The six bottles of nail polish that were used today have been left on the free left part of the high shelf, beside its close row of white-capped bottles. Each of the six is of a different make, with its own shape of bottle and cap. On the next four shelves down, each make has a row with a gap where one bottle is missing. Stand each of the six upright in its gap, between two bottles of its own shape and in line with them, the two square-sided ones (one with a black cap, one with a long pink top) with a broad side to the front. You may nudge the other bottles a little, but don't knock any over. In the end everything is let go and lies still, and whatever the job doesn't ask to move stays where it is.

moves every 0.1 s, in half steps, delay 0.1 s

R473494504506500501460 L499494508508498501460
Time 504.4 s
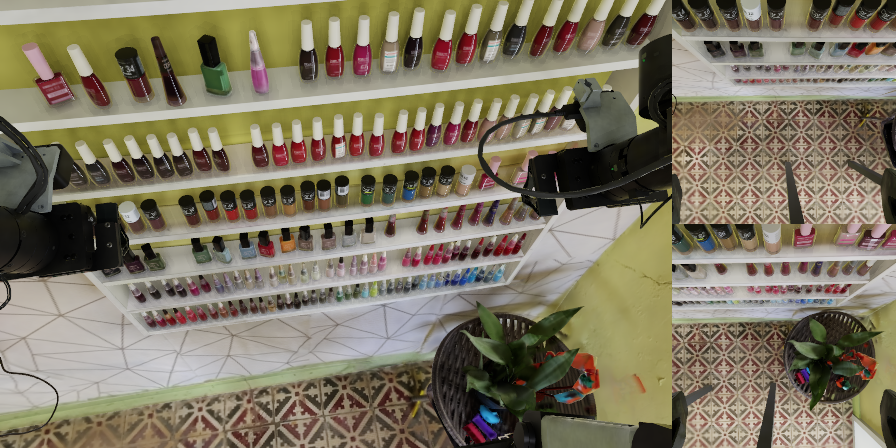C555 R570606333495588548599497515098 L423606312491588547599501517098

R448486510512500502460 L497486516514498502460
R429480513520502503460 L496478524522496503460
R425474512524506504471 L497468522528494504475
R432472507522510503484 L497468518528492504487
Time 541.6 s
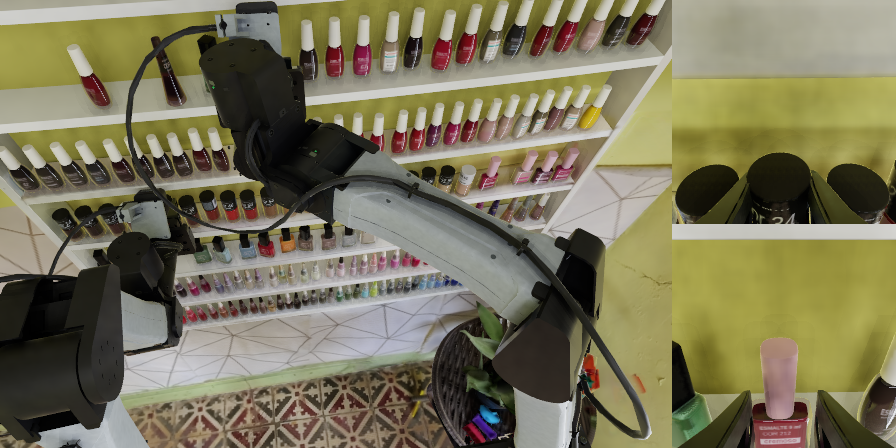C555 R473581369487511599599499513033 L422651364484510598599501516026

R496498514 L500508502
R495498515 L500512500
R496500514 L500510500
R497500508 L500508500
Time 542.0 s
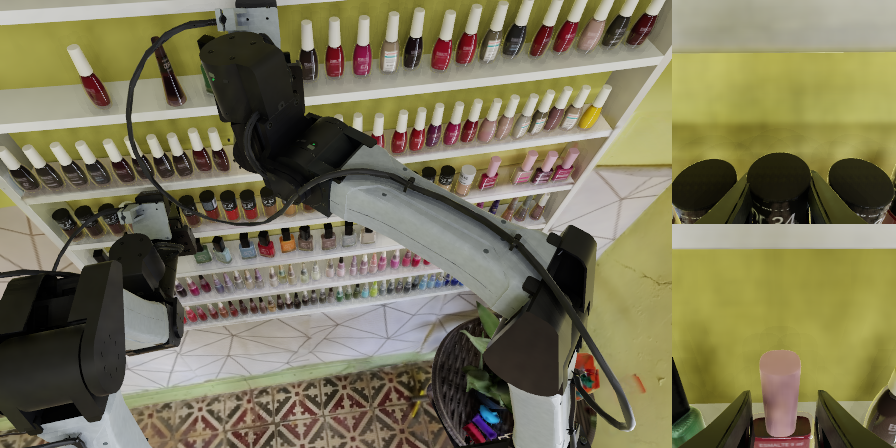C555 R473581371487511599599499513033 L422652364484510598599501516026

L500506500
hold
hold
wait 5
R500500500502500500495 L500500500500500500514
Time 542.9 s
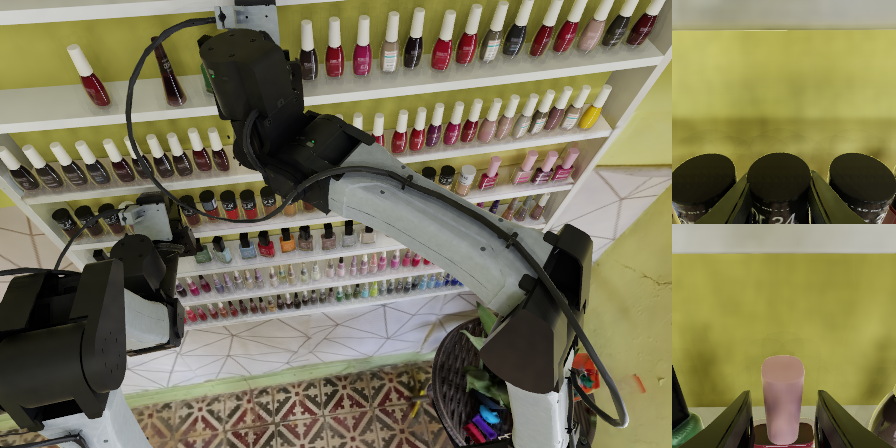C555 R472581372486511598599499514033 L422653364484510598599501516026

R500500500502500500495 L500500500500500500506
R500500500502500500490
R500504500500500500490
R500504500500500500490
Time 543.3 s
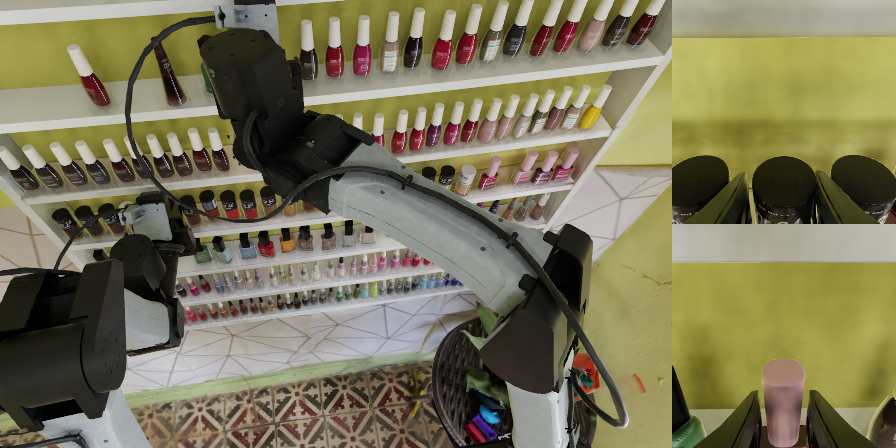C555 R472581372486510599599499514023 L422652364484510598599501516032

R500504500500500500490
R500506500500500500491
R500506500500500500492
R502506500498500498495
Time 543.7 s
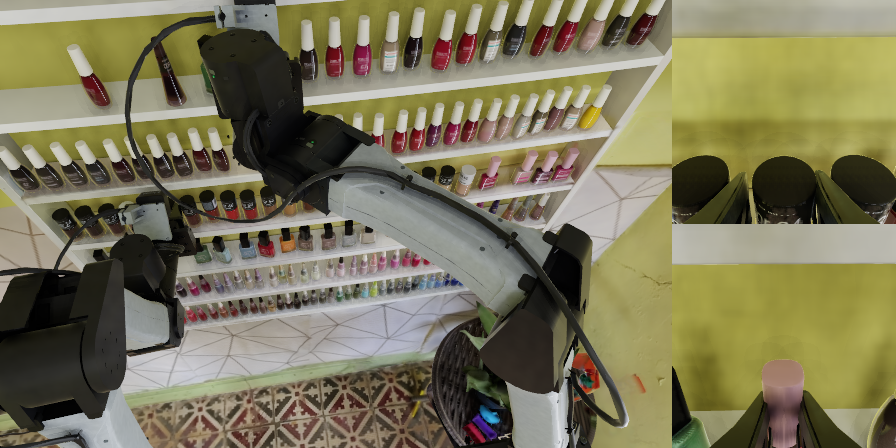C555 R472581372486510599599499514016 L422652364484510598599501516032

R502506500498500498495
R502488488498500498505 L500490490
R502472476 L497478483
R507470446 L499474467
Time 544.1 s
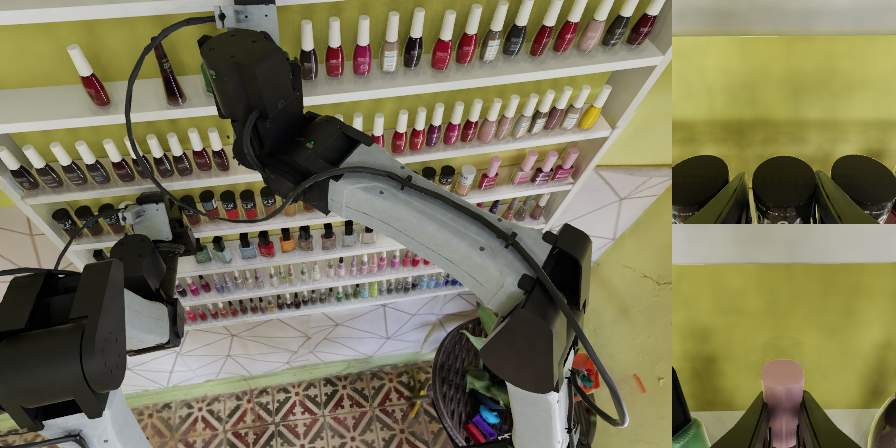C555 R472581372486510599599499514016 L422653364484511598599501516032

R514472423 L506466452
R519474408 L509476445
R543488424 L509484441
R567502448503504507500 L510484437498502500500
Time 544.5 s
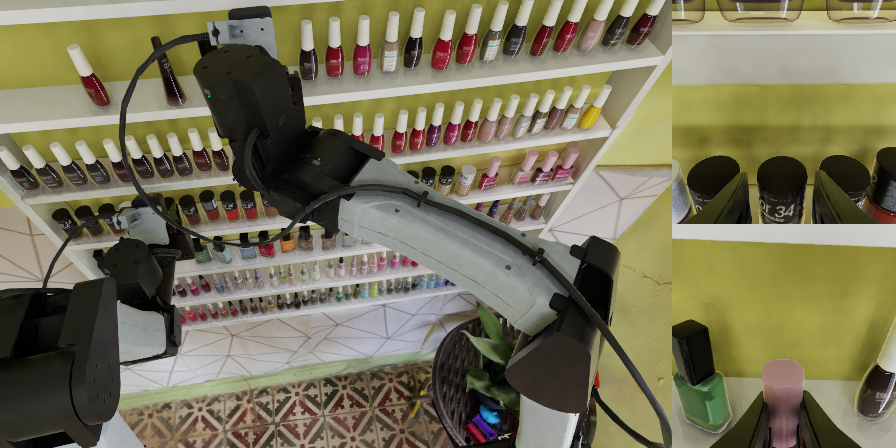C555 R473581362484513598598495517016 L423648359484509598599501516032

R585502461505506509500 L512484435
R591498474506506511500 L517472446500508500500
R593498487506506511500 L521462457500512500500
R590508496505504509500 L524452463502514500500
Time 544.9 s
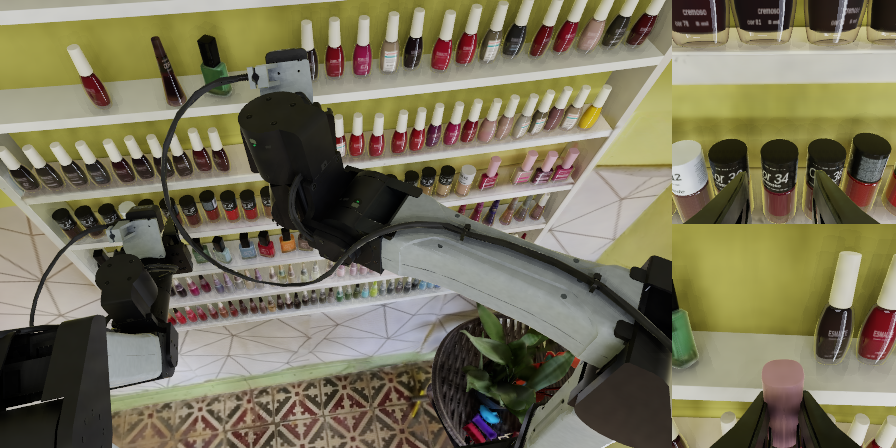C555 R484588356485513598599495515016 L425644351485510598599500515032

R581514499505500509500 L527446470502516500500
R575516500505498507500 L526450476502516500500
R571516499503496507500 L525446482504516501500
R571516499503496505500 L526438488506518503500
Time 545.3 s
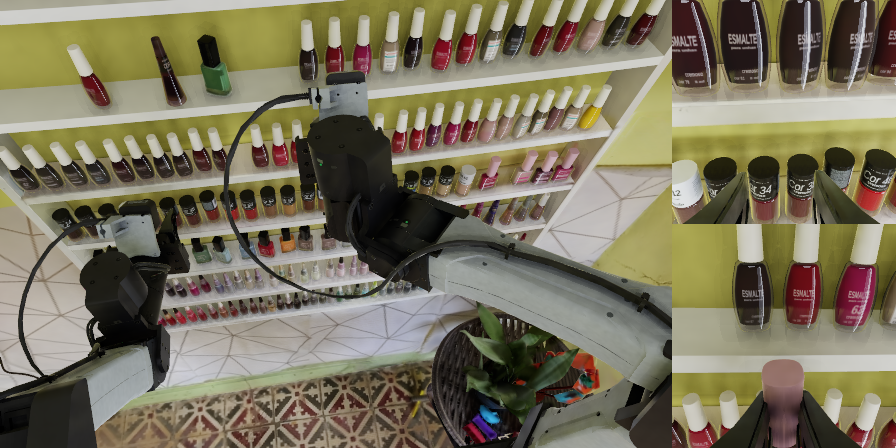C555 R498596358488513598599496512016 L428637348491510599600500509032

R569514499505496507500 L529426495508518503500
R569514499507494505500 L529418498510518504500
R567516499505494505500 L529418498510518504500
R565518500506494503500 L531420497510518502500
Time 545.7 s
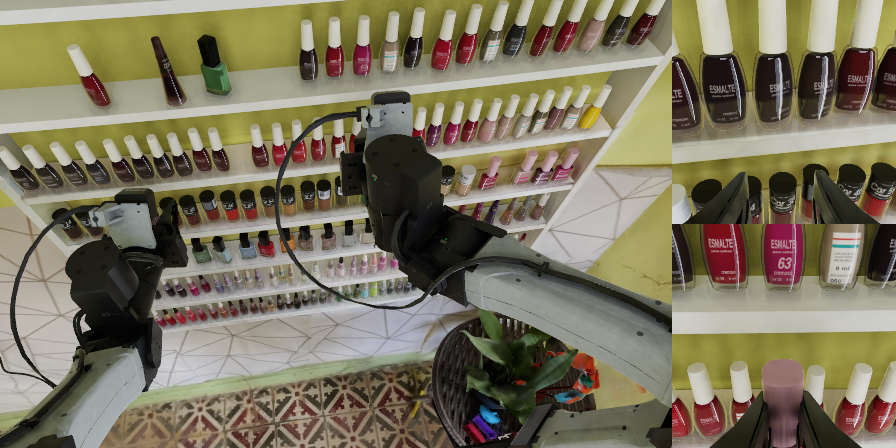C555 R511604359489513599599497511016 L431629347498510599600499502032

R563516500505494505500 L531420497510520502500
R562518502505494505500 L529420497510518502500
R561520502505492505500 L529420495510520502500
R559520501506492503500 L530420493510518502500
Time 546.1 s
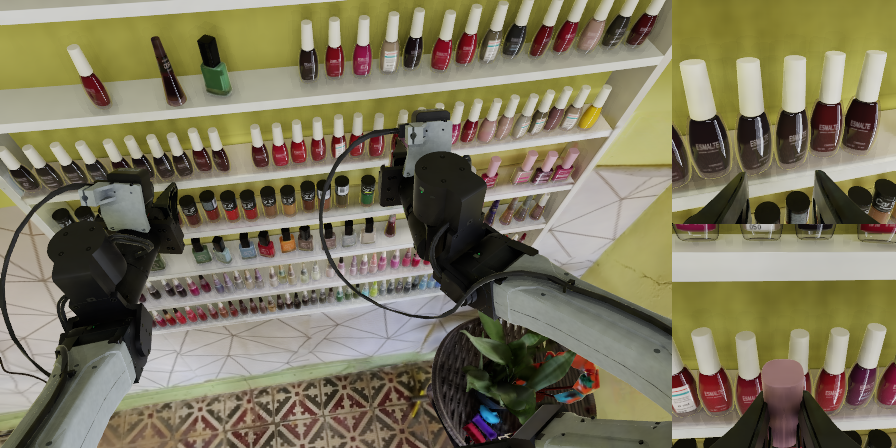C555 R524611361490513599599497510016 L434619348505509600600499495032

R559520501506492503500 L532420493510520502500
R557518501508492503500 L532420493510518502500
R557518501508490503500 L530422493510518502500
R555522501506490501500 L532422491510518502500
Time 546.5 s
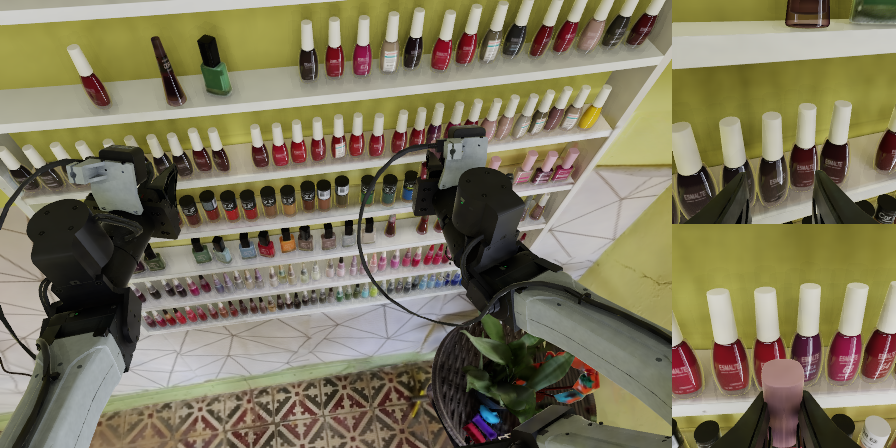C555 R537619362491513599600498510016 L437609349512507599599499488032

R554522503506490501500 L534422491508520501500
R552520504506490501500 L534422489508520501500
R552522504506490501500 L536420490510520502500
R550530506504488501500 L536420488510520502500
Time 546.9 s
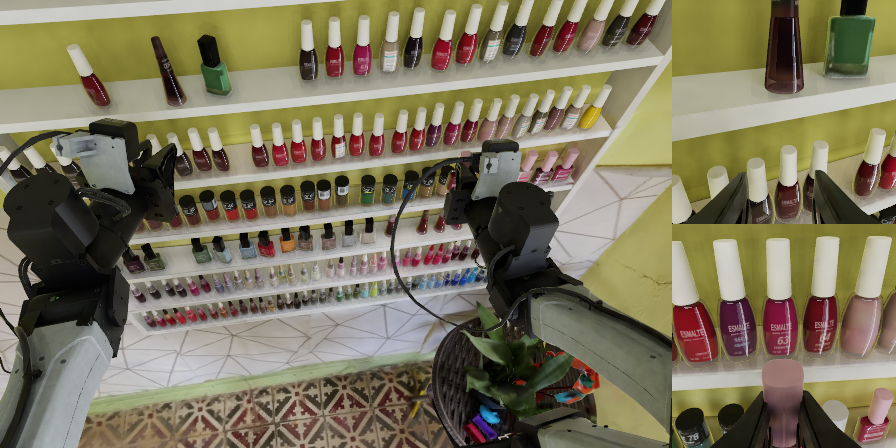C555 R550626363491512599600498509016 L440600349518505598598499482032

R549540508502488498500 L536424488508520501500
R549542508500488498500 L538428490506520501500
R549542508500488498500 L537434494506520499500
R547538508502488500500 L537440498506520499500
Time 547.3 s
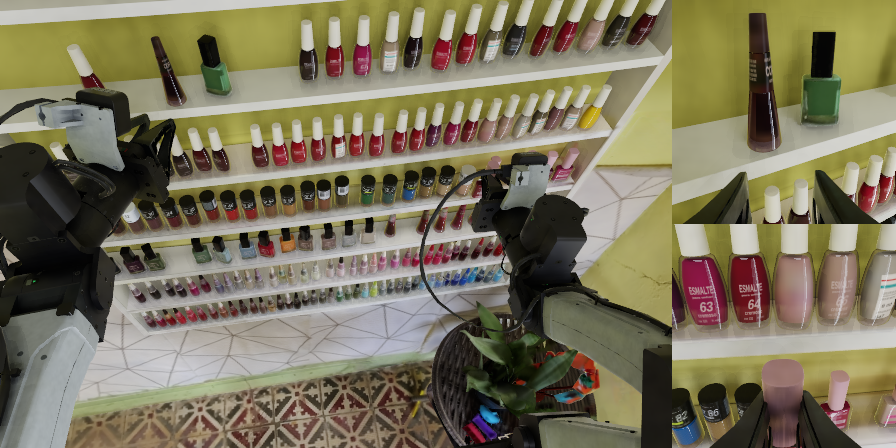C555 R563633364491511599600499509016 L443588349525502597597501475032

R549540508502488500500 L536454504502518498500
R549542510500488500500 L535464510500516498500
R549542510500490498500 L533466511500514498500
R543536513500490498500 L528476515500510498500
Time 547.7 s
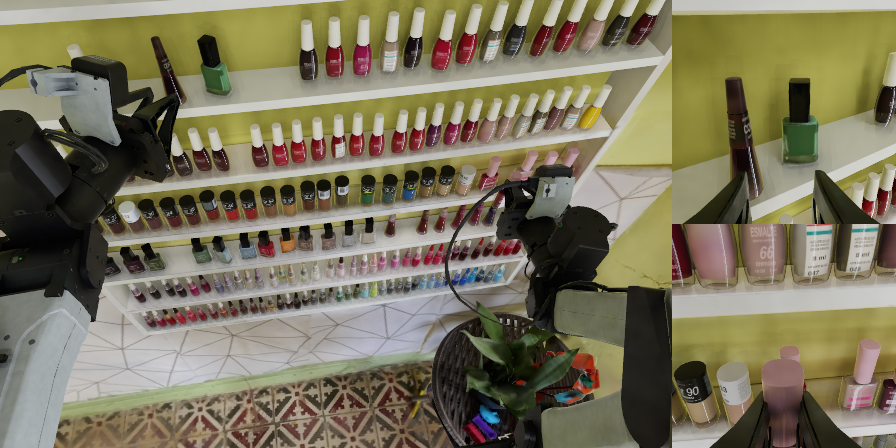C555 R575641366491511599600499509016 L447581351531500595595502469032

R534530516500490498500 L526486514500508498500
R527520519502490498500 L522494514498506498500
R523504522507490497500 L516494513
R515488523509492497500 L513492508
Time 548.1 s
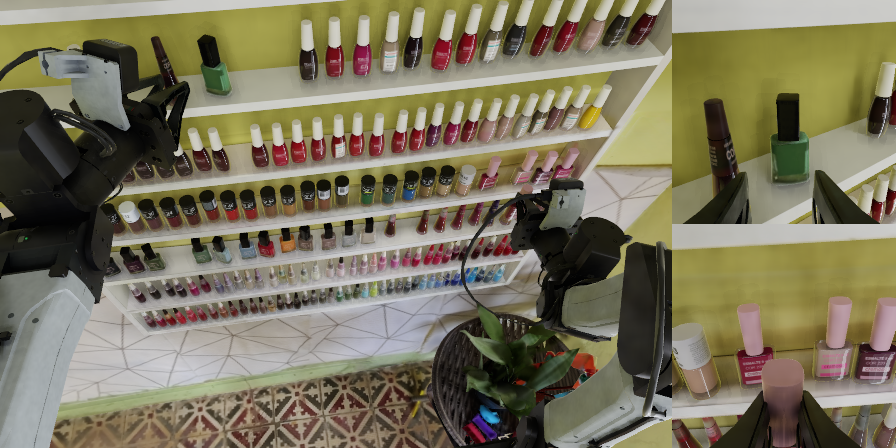C555 R582650366489515598599500511016 L450579354534500594594501466032

R505478529511494498500 L510492502
R501474533511494498500 L508494499
R500476536509496497500 L507492497
R499476534509496497500 L507492497
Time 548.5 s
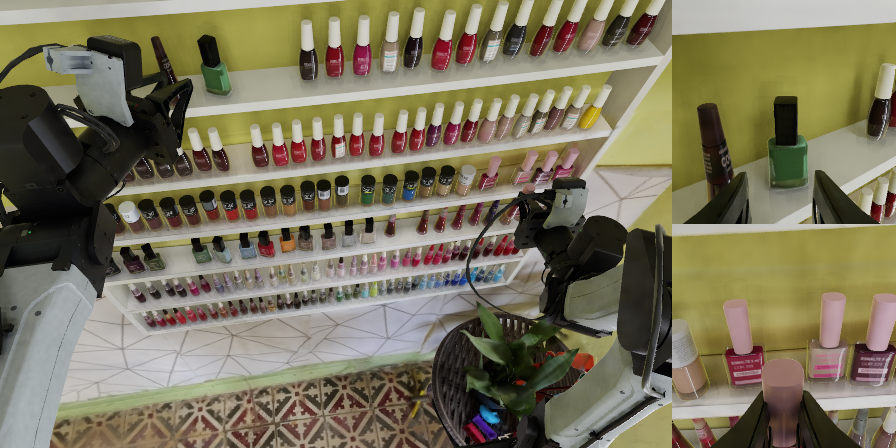C555 R584651369488514598599500513016 L450579355535501594594501465032

R499478534509496497500 L507492497
R499480532507498497500 L504494499
R499480532507498497500 L502496498
R498478528509498497500
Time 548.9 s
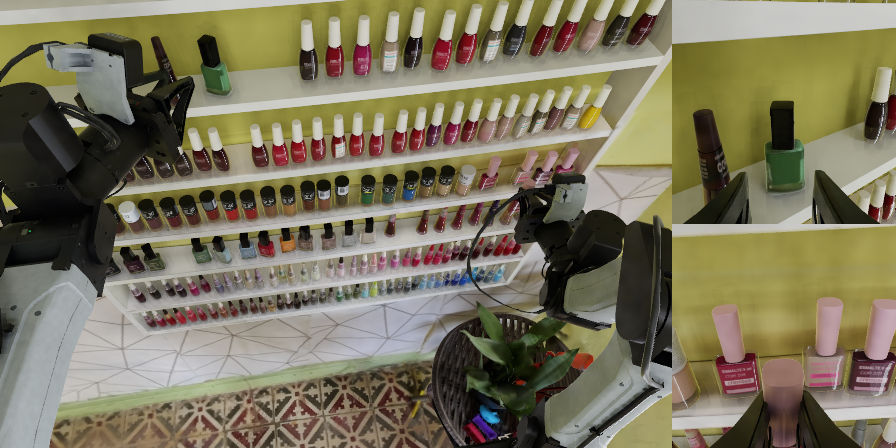C555 R585651371487513598599500513016 L451578355535500594594501465032

R497480522507498497500
R495480517507498497500
R495476517507498497500
R495476517507498497500
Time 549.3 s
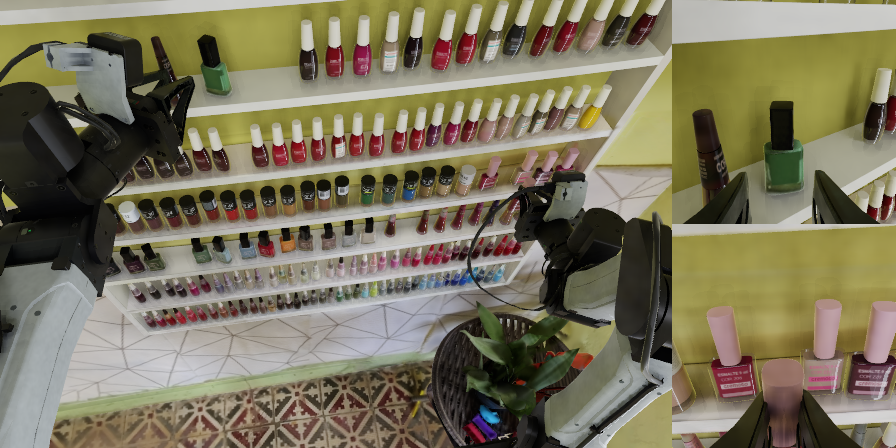C555 R585652372487514598599500513016 L451578355535500594594500465032

R495476517509498497500
R496482514506498499500
R499490508
R499494504
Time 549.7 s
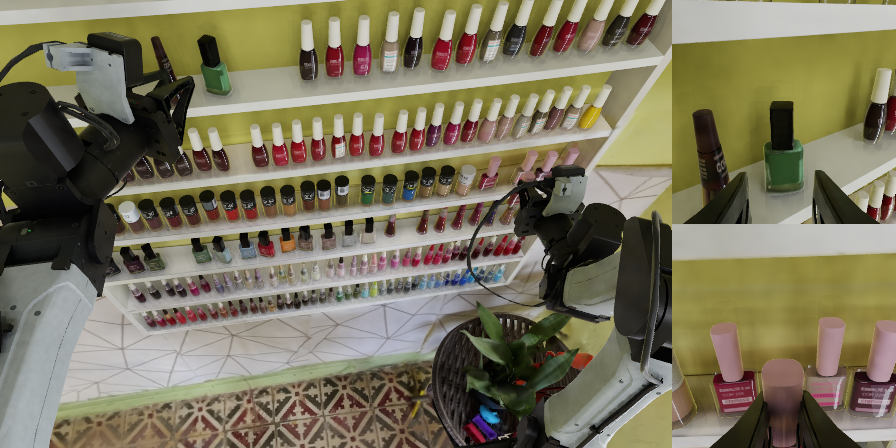C555 R585649374487511598599499514016 L451578355535500594594500465032

hold
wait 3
R498496514 L505500509
R496494528 L511500520
R493496543 L515502535
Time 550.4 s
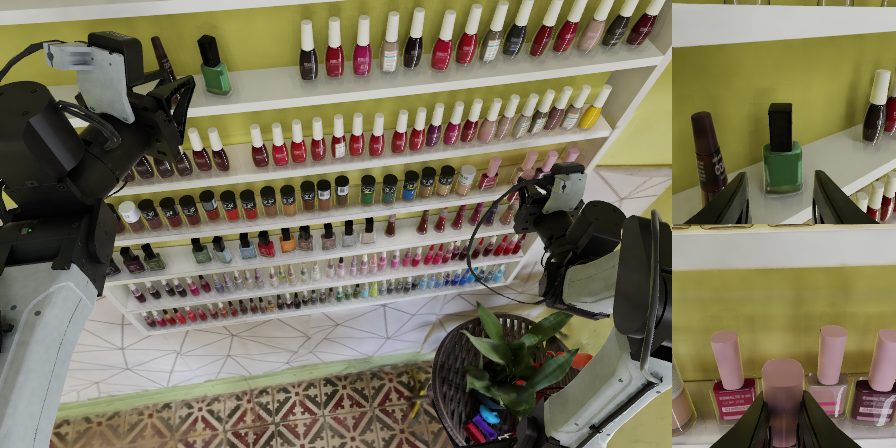C555 R584648376486510598599498515016 L452578355536500593593501465032

R494504552 L515510547
R498512552 L514514551
R501512547498506502500 L511508546
R503512529498506502500 L505502533
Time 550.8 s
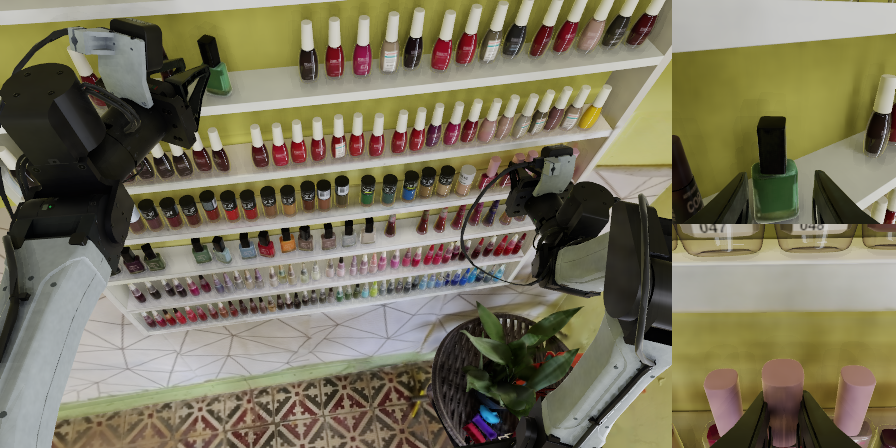C555 R582648384484509598599497517016 L455579361536501593593500464032

R505516517496506501500 L503500531
R507518509496504501500 L505500529
R507518509496504501500 L507504532
R505514505 L504508525
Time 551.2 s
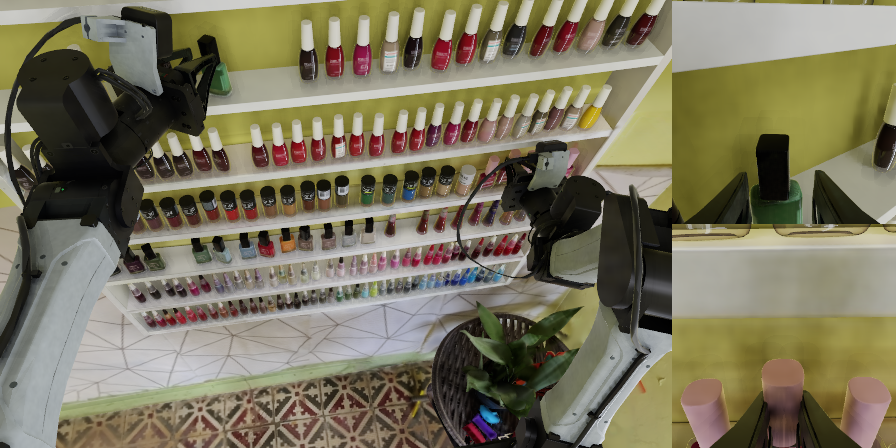C555 R581649388484509598599497516016 L457578365536501593593500464032

R506510503 L502506523
R506510501 L502504523
R506512501 L504502523
R506512501 L504504525
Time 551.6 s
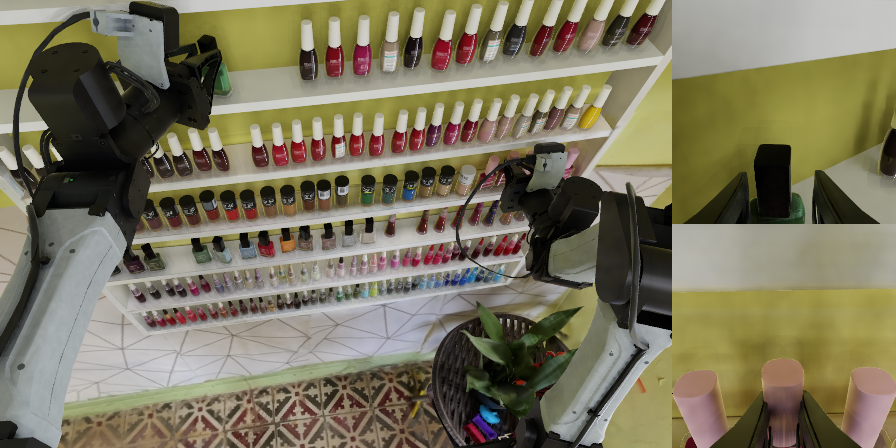C555 R581651388484510598599498516016 L457578368536501593593500464032

R506510501 L503506521
R506506501 L501506516
R506504499 L500506512
R506502499 L498504510
